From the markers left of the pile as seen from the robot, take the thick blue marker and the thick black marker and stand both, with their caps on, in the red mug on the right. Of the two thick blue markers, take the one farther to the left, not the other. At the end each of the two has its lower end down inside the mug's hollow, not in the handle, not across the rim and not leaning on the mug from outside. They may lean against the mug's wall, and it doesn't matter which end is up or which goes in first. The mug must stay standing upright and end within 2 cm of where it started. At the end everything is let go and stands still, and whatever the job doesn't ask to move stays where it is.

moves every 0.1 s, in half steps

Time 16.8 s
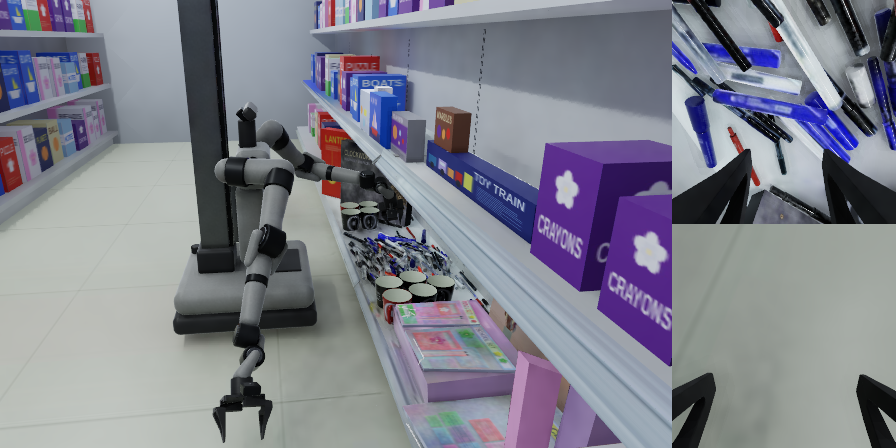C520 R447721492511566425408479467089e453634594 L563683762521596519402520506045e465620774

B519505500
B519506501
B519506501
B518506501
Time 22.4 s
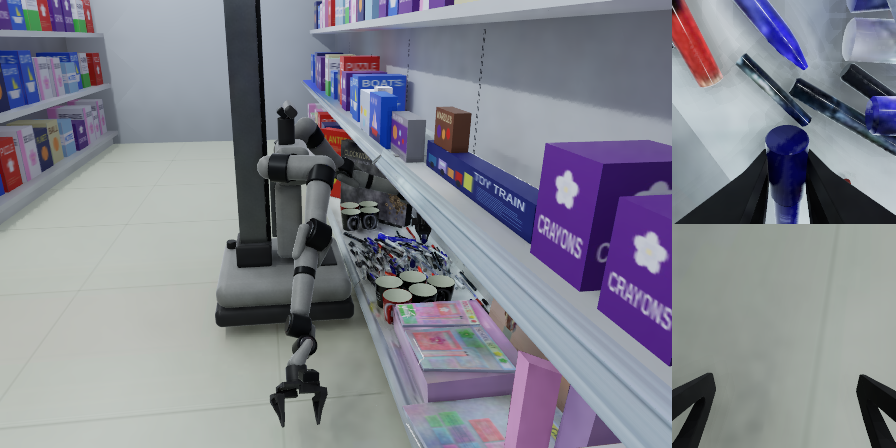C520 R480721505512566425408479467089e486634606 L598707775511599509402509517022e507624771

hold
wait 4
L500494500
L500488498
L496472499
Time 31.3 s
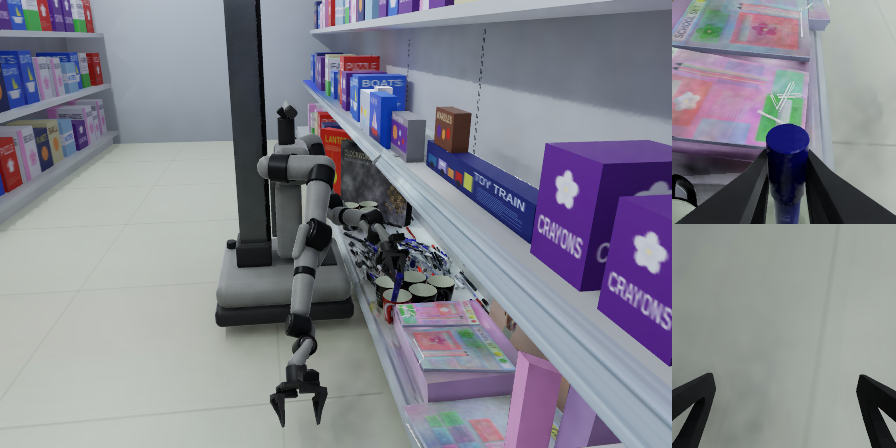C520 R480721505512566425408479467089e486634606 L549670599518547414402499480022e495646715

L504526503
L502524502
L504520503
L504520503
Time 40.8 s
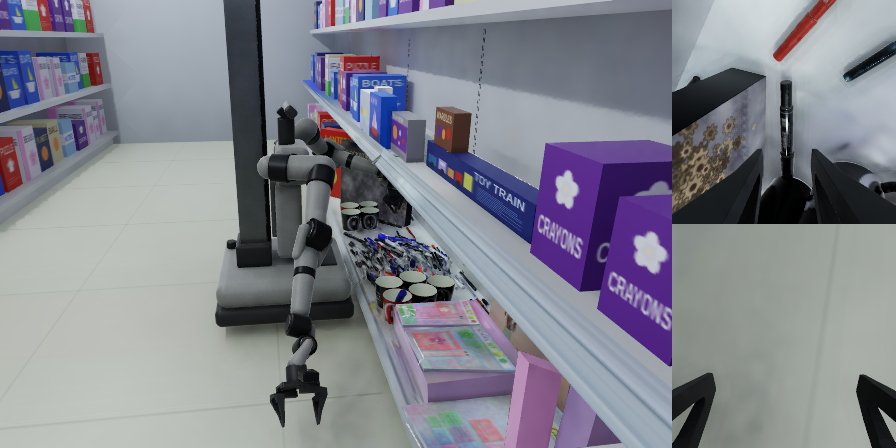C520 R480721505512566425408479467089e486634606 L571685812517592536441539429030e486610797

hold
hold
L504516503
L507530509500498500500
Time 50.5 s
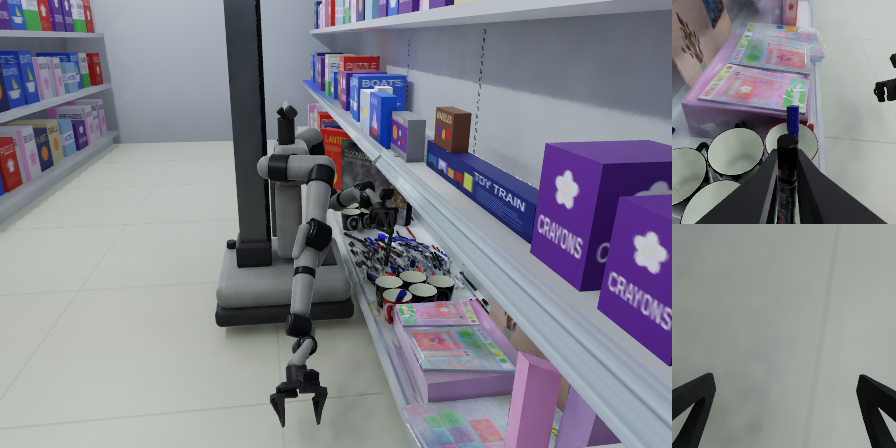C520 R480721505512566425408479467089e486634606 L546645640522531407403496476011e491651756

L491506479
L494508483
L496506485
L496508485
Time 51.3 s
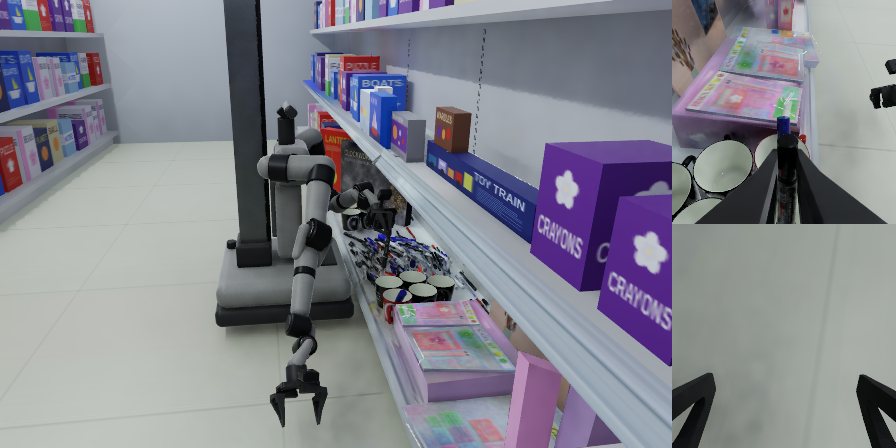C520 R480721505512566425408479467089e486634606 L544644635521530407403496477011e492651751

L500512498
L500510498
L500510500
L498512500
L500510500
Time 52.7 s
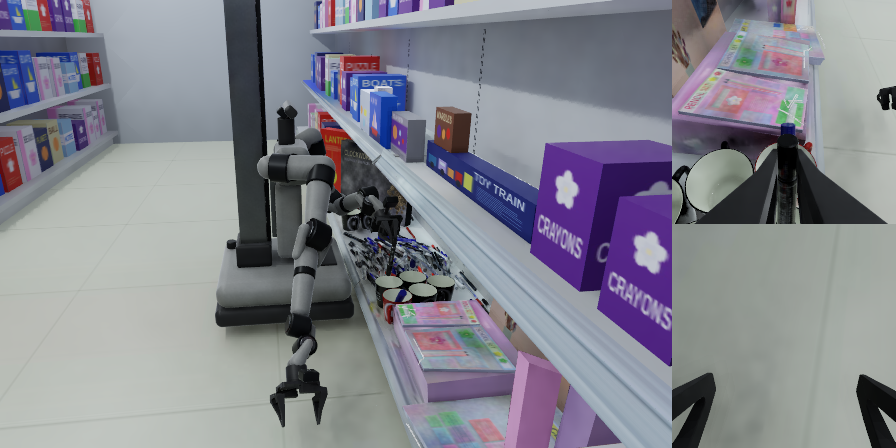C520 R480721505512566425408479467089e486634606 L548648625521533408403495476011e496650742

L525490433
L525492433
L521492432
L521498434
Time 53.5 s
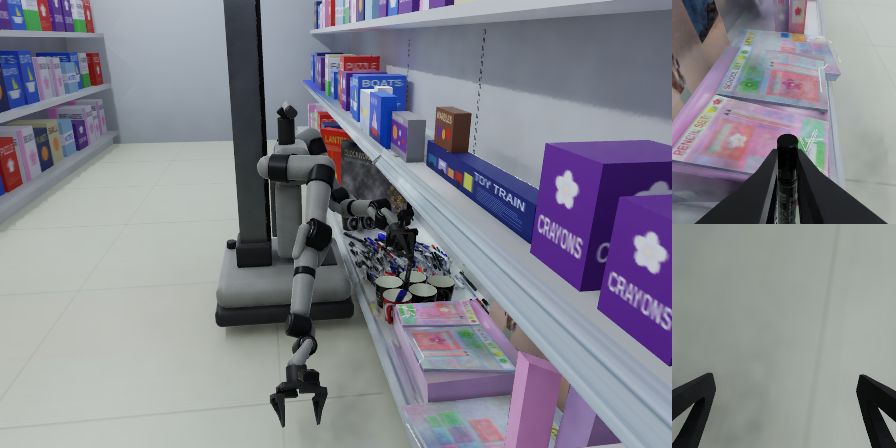C520 R480721505512566425408479467089e486634606 L558653604523532408403497475011e501642722

L495560493
L492558497
L492550499
L492534499
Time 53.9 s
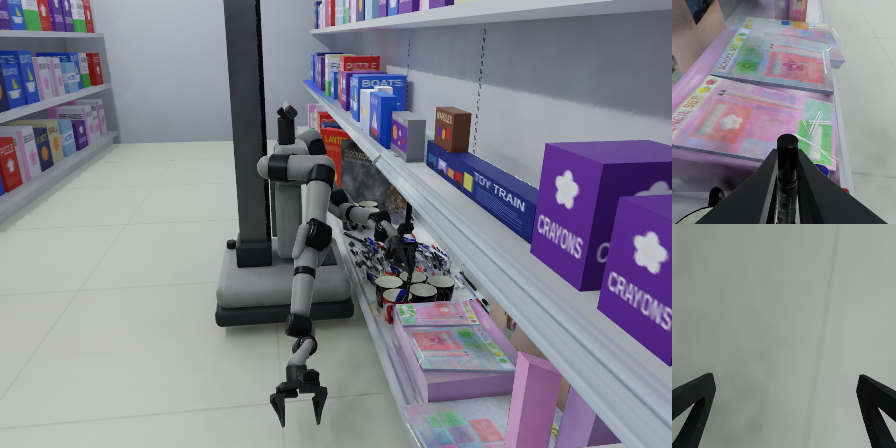C520 R480721505512566425408479467089e486634606 L558663603523532408403497474011e500644722

L492528499
L494528497
L494526497
L494522499
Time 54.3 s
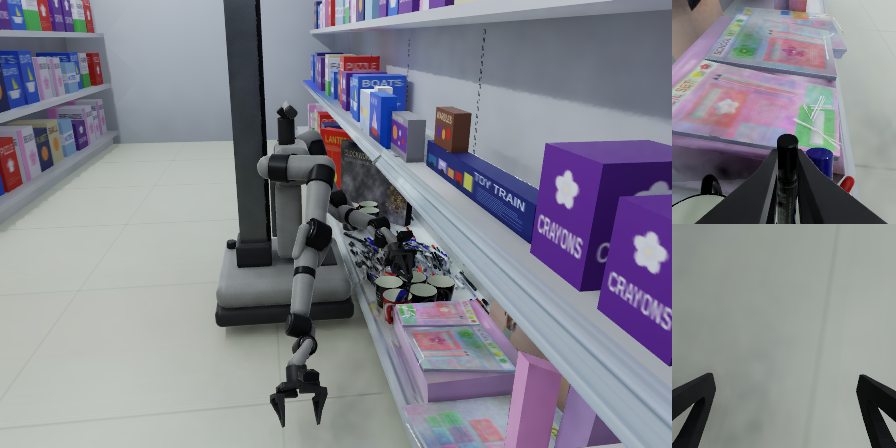C520 R480721505512566425408479467089e486634606 L558669604523533408403497475011e499644722

L496512497
L496516497
L496512497
L496510497
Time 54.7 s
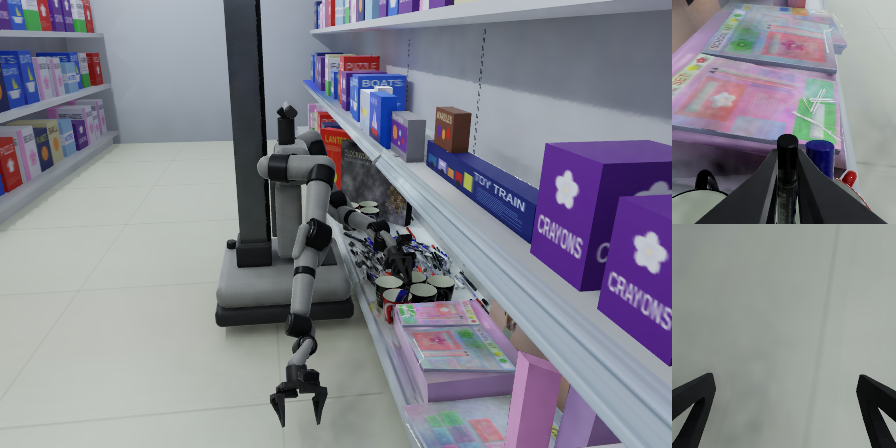C520 R480721505512566425408479467089e486634606 L557672604523533408403497475011e499645721

L494512497
L496508497
L496504497498502500515
L498498498498502500515
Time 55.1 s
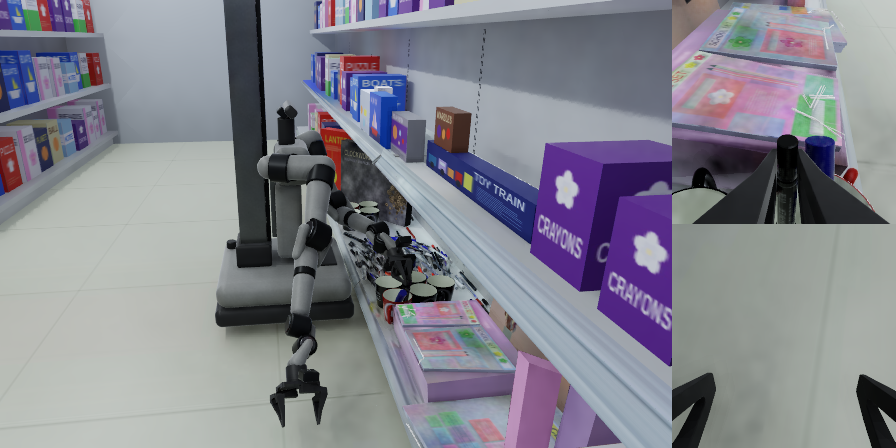C520 R480721505512566425408479467089e486634606 L557673603523533408403498475018e498645721

L498498498498502500513
hold
hold
hold
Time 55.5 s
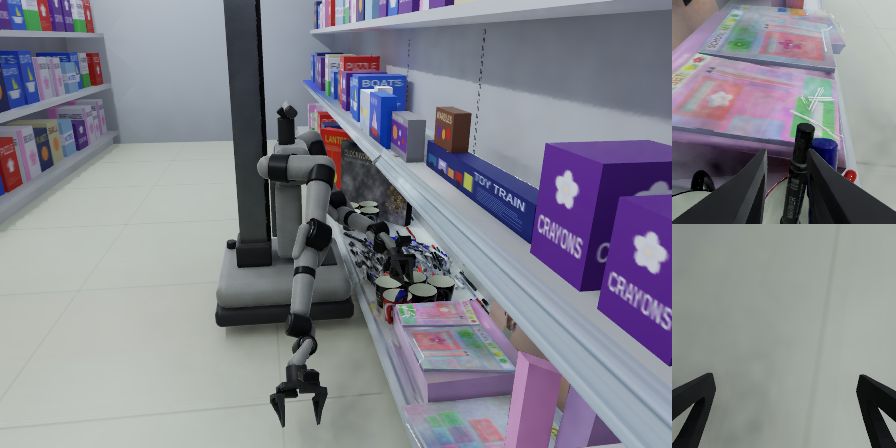C520 R480721505512566425408479467089e486634606 L557673603522532408403498476025e498645721

hold
hold
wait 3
L497498510
L495492520
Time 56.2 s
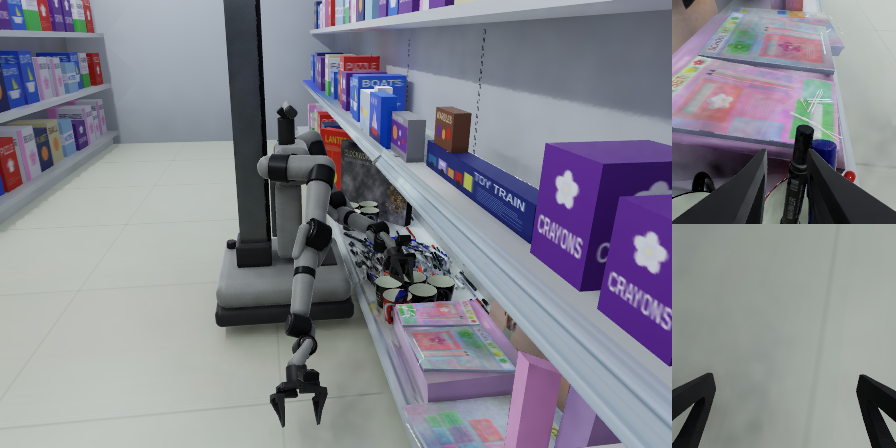C520 R480721505512566425408479467089e486634606 L557671604522531408403497476025e498646722

L491484535
L490486547
L486486557
L483490562
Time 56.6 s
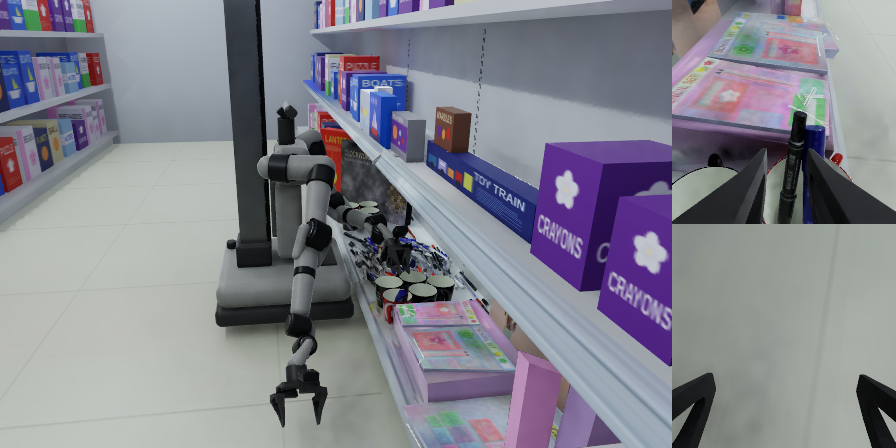C520 R480721505512566425408479467089e486634606 L555667613521530407403497477025e496649732

L485496563
L488500555
L492500543
L496500526
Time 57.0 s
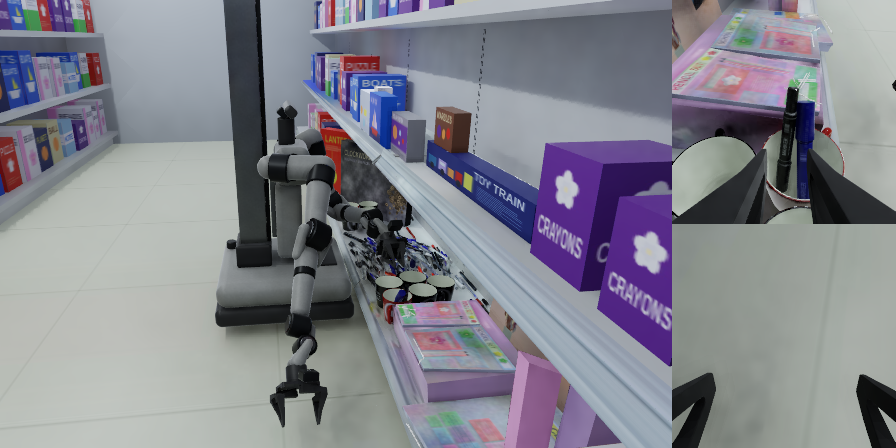C520 R480721505512566425408479467089e486634606 L552666622521531407403497477025e494651741

L497500522
L497496522
L497496522
L499498520
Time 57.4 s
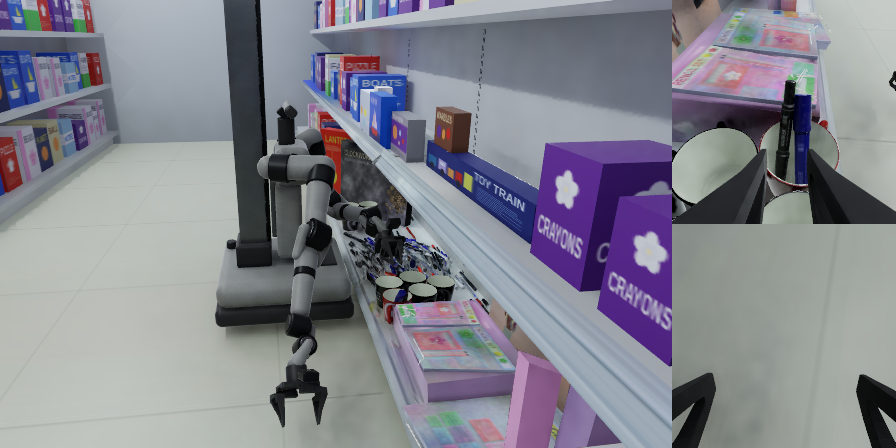C520 R480721505512566425408479467089e486634606 L551666625520531407403497478025e493651744

L501498520
L501498520
L500496518
L500496516
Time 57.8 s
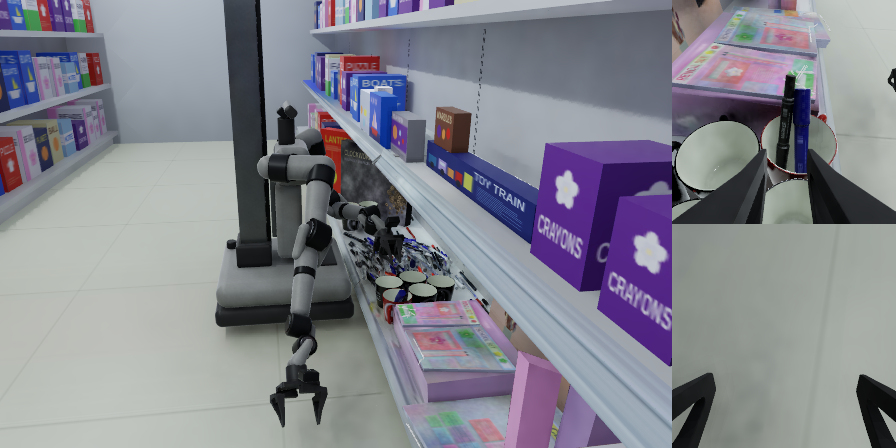C520 R480721505512566425408479467089e486634606 L550665629520531407403497477025e493651747

L503498510
L503498505
hold
hold
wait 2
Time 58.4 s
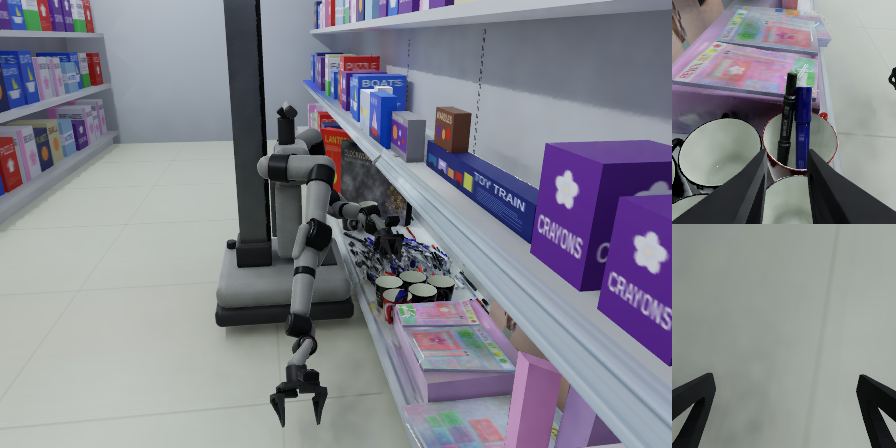C520 R480721505512566425408479467089e486634606 L550665629521531407403497477025e493651748

hold
hold
hold
hold
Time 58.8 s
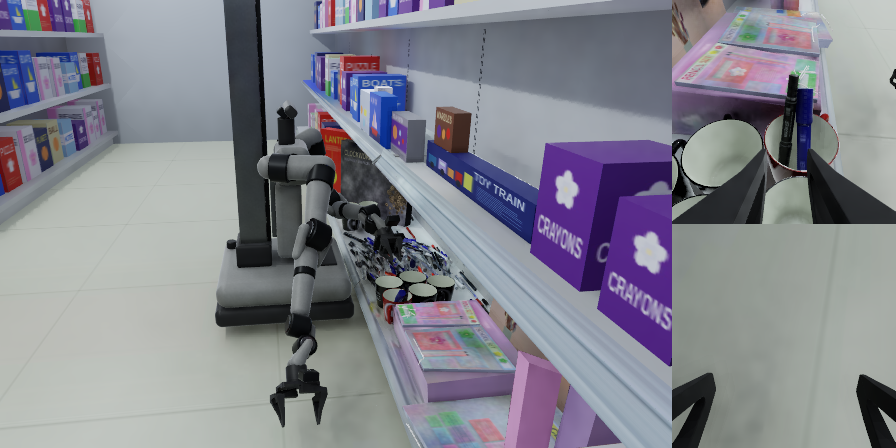C520 R480721505512566425408479467089e486634606 L551665629521531407403497477025e493651748

hold
hold
hold
hold
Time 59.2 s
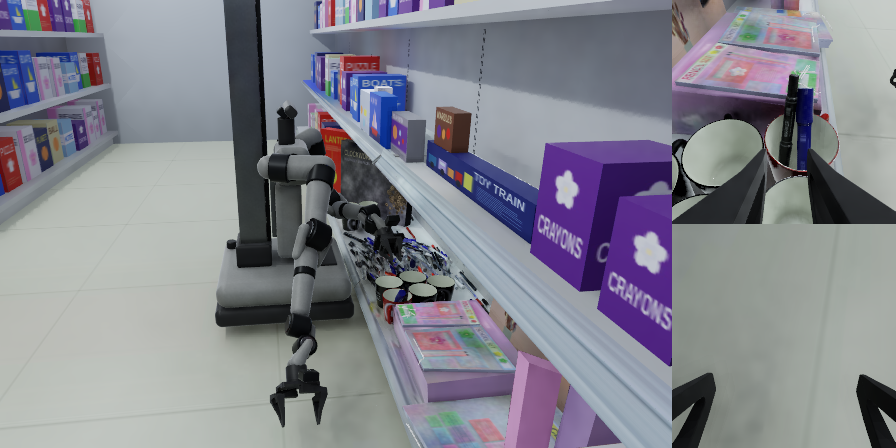C520 R480721505512566425408479467089e486634606 L551665629521531407403497476025e493651748

hold
hold
hold
hold
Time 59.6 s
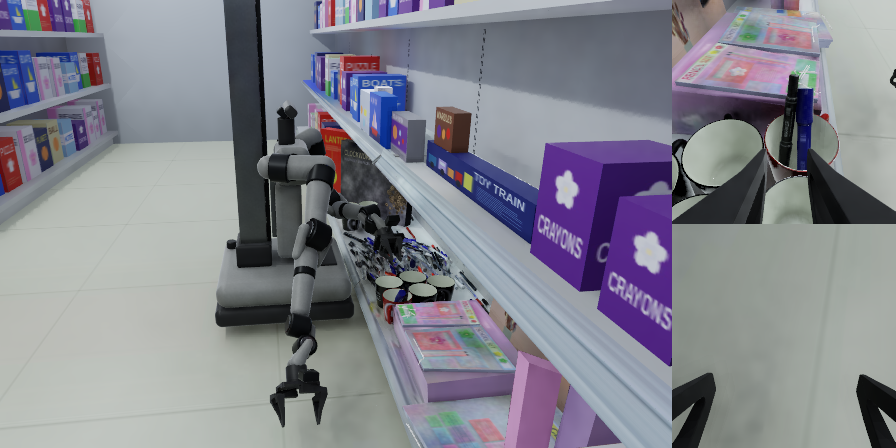C520 R480721505512566425408479467089e486634606 L551665629521531407403497476025e493651748

hold
hold
hold
hold
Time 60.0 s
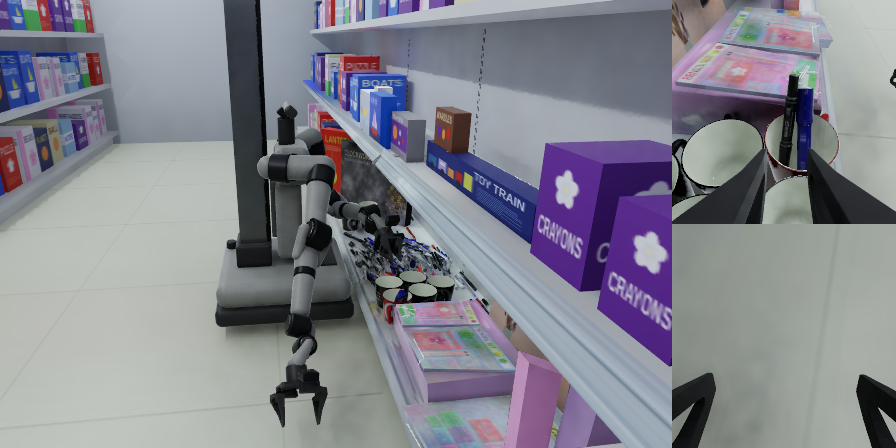C520 R480721505512566425408479467089e486634606 L551665629521531407403497476025e493651748

done
